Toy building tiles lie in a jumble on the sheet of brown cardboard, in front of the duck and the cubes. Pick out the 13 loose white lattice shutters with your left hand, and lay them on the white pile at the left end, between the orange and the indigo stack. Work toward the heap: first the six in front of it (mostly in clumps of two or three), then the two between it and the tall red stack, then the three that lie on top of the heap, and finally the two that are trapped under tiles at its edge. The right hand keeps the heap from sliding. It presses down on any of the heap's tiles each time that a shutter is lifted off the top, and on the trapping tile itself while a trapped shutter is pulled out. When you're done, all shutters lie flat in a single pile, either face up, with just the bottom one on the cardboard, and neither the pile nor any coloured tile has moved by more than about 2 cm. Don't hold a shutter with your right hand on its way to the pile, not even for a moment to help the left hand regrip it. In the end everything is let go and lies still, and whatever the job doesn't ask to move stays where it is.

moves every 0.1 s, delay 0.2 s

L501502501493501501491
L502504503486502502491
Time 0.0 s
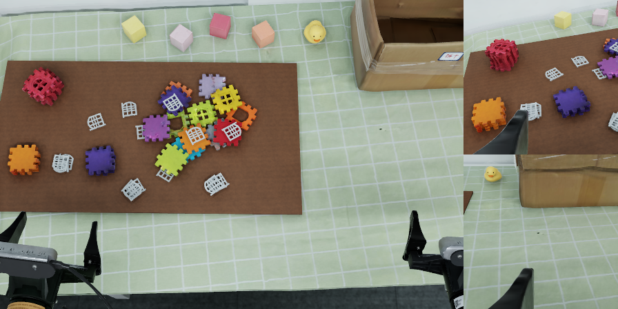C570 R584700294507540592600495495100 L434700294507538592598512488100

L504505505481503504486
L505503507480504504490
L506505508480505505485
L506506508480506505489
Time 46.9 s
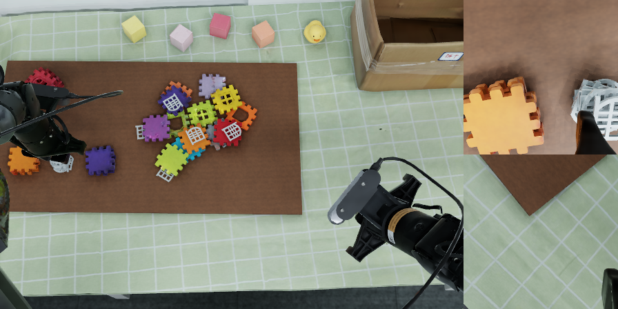C570 R548706301481588543558475577000 L419734332500600498598500481030

R468508508499480485500 L504479501
R466507508500481485500 L513473508500506499500
R465508509500481485500 L522470516502510500500
R464508509501481486500 L531476521502513500500
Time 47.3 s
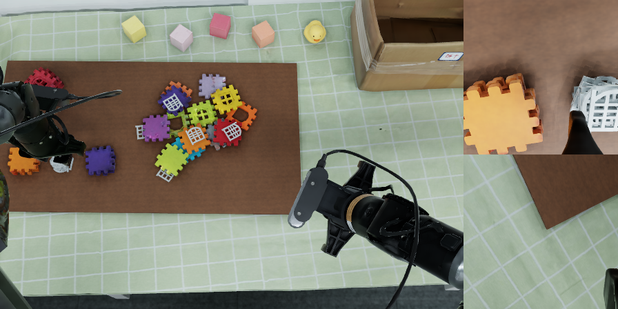C570 R538709303485591538539470587000 L419733332500600497598499481036

R463508510503481486500 L535482522502514499500
R463508510504482486500 L536486523502514499500
R463508510505483486500 L536490522501514499500
R463508510505484487500 L536493522500513499500
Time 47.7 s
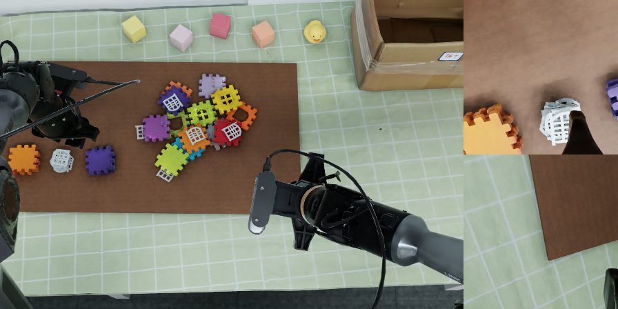C570 R525711306490592537515465592000 L428726339500600500595500468036

R463508510506485488500 L537493522500513499500
R463508511506486489500 L537494522500514499500
R463508511507486489500 L537493521500514499500
R464508511508487490500 L537493521500514499500
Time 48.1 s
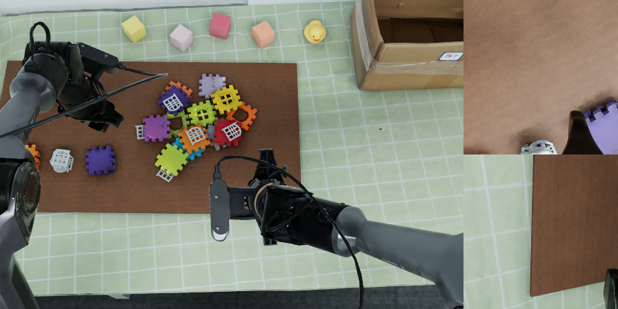C570 R511714310493591540494459591000 L439725347501600502589500454036

R464507511508487490500 L537493520500514499500
R463507511509488490500 L539494517500514499500
R463507512509489491500 L541494514500514499500
R463507512510490491500 L542495508500514499500
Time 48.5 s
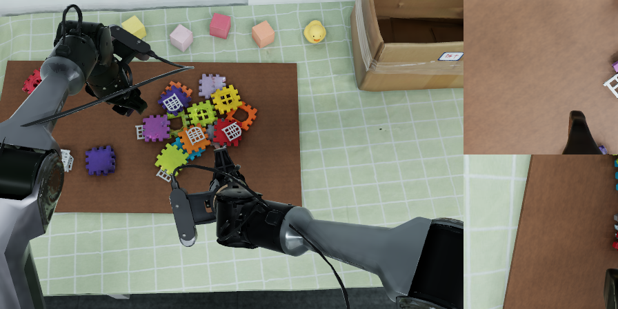C570 R497716313494588546477454586000 L451724355503600503581500441036

R463507512510490492500 L543496504500514499500
R464506512510491492500 L544497500500514498500
R464506513510491493500 L544497497500514498500
R469509519511494493500 L544499493500514498500
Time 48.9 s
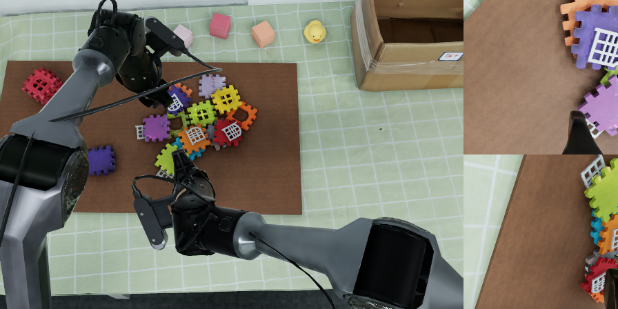C570 R481720316494583555462447576000 L465723358504600503569499428036

R473512525511496493500 L544500491500514499500
R483515532511498492500 L543502488500513499500
R492516537511500491500 L542503485501513499500
R500515538510501491500 L540505483500509499500
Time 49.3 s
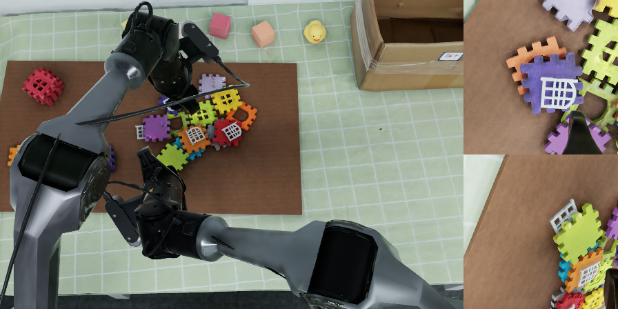C570 R470724323494577563455442567000 L479724356506600503557499418036

R505514538509503491500 L539506482500505499500
R507510527506503494500 L539510482
R506507515504502496500 L537511483
R505502507502501497500 L527508487
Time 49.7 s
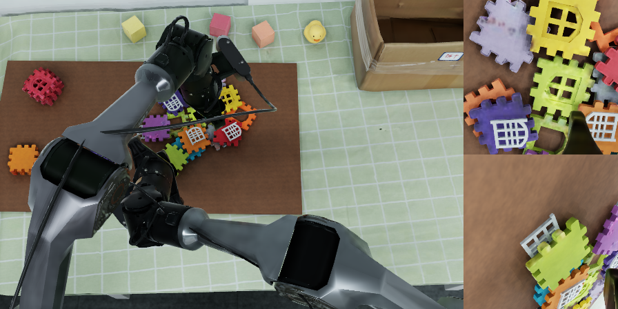C570 R468730332499572569451440563000 L490726351507600502550499413036

R504502504 L514504493
R504502504 L505501498
R504504504
R504506504
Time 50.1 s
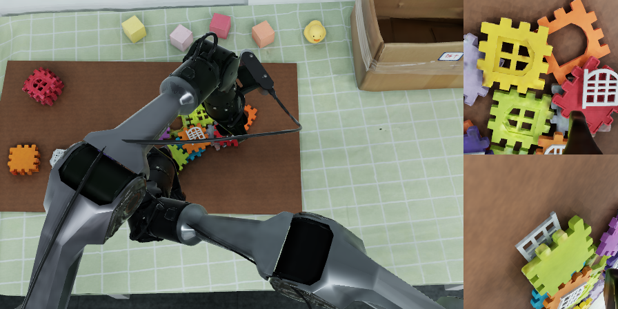C570 R469731334501572570450440562000 L498729347507600502549498413036

R503506503
R503507503
R503507503
R502506503
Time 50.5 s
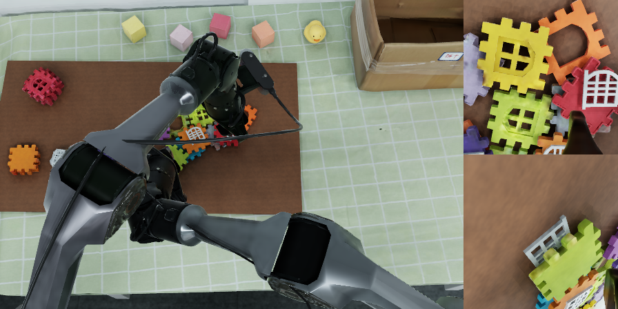C570 R470733334502571570449440562000 L498729347508600502550498413036

R504510501
R505512500
R505512499
R505512499
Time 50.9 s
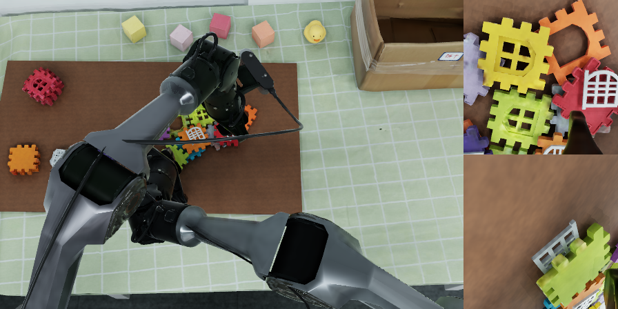C570 R470735334503571570450440562000 L498729347508600502550498414036

R504510499
R504510498
R504511498
R505513497
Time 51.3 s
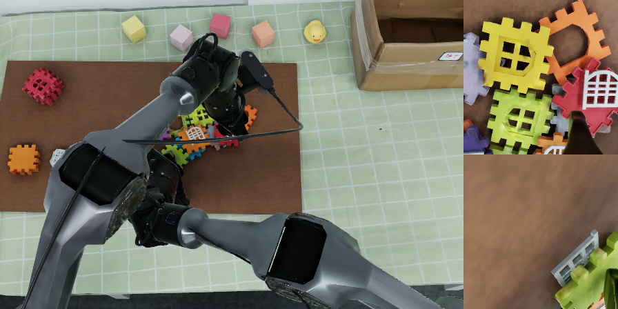C570 R471738334502571571450439562000 L498729347508600502550498414036

R506513497
R506512497
R506512497
R506512497
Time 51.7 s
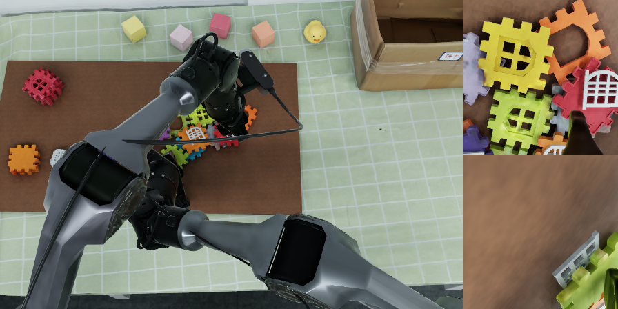C570 R471738334502570572451438561000 L498729347508600502550498414036

R506512497
R506512497
R506511498
R505510498
